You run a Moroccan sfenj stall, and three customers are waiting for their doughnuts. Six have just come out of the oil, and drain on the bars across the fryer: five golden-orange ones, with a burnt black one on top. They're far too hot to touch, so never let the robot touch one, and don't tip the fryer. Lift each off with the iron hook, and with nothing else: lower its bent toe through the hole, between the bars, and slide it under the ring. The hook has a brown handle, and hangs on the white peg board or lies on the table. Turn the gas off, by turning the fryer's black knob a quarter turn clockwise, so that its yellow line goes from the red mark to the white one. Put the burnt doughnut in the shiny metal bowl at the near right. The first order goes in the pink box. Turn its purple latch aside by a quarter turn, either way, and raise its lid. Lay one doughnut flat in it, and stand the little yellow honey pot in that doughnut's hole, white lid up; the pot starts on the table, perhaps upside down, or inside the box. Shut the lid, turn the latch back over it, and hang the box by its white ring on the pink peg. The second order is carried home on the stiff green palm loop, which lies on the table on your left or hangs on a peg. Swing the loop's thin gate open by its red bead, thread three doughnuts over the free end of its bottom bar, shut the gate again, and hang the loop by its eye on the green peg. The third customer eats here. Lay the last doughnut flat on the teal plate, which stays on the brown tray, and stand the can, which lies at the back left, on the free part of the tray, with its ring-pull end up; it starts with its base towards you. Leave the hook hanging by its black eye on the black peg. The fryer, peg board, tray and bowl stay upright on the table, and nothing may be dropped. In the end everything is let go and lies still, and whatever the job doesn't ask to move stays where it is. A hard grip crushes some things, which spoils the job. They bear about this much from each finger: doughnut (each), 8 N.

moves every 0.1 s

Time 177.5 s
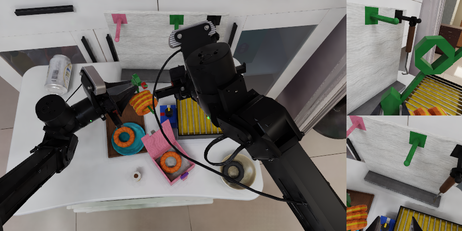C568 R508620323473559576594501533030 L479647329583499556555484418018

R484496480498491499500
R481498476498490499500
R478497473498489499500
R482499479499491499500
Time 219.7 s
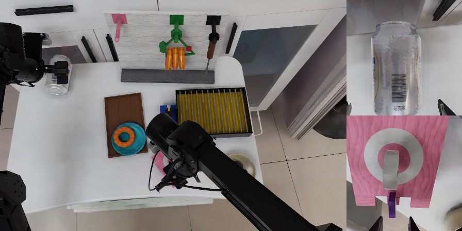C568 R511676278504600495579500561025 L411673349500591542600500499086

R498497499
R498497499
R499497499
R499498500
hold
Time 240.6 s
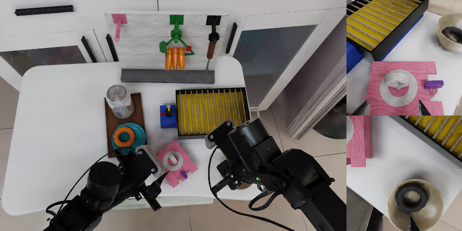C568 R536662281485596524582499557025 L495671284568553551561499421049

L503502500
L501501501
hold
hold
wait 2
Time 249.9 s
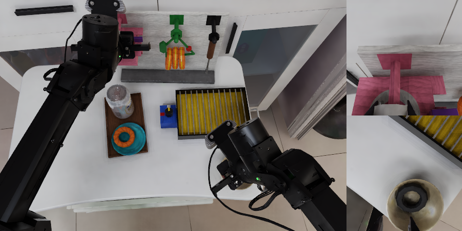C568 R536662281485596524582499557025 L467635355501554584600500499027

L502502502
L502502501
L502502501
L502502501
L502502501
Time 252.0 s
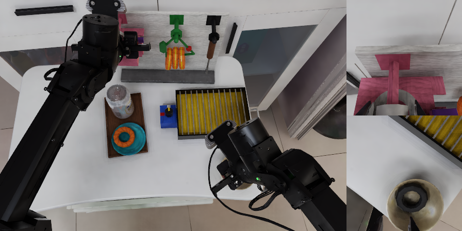C568 R536662281485596524582499557025 L468635355502554584600500498042

L498486478
L499479471
L499477468
L498479469
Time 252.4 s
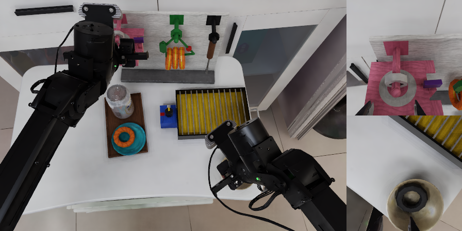C568 R536662281485596524582499557025 L467627344502554584600500497042

L498489481
L499497493
L499502499
L499502499
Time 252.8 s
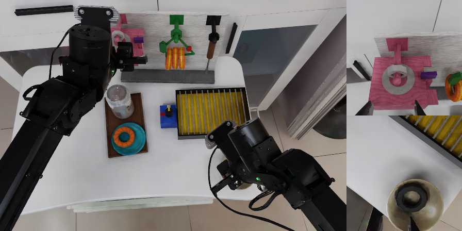C568 R536662281485596524582499557025 L468625341502553585600500497042

L499502500
hold
hold
hold
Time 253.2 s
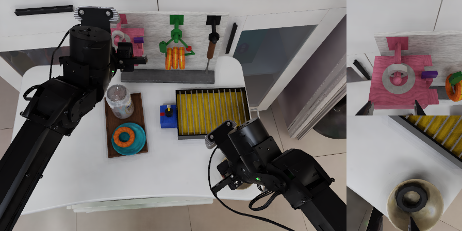C568 R536662281485596524582499557025 L467625341502554584600500498042

hold
hold
hold
hold
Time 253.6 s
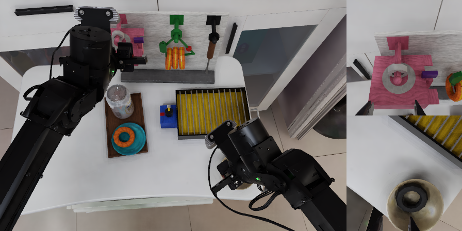C568 R536662281485596524582499557025 L467625341501554584600500498042

hold
hold
hold
hold
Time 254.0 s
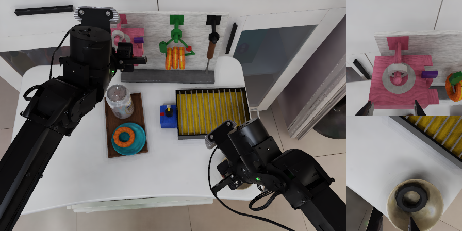C568 R536662281485596524582499557025 L467625341501554584600500498042

hold
hold
hold
hold
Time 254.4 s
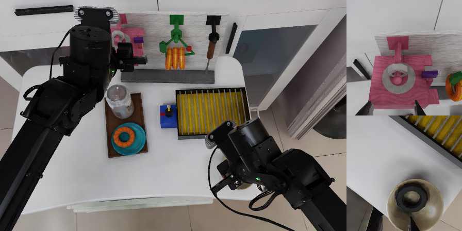C568 R536662281485596524582499557025 L467625341501554584600500498042

done
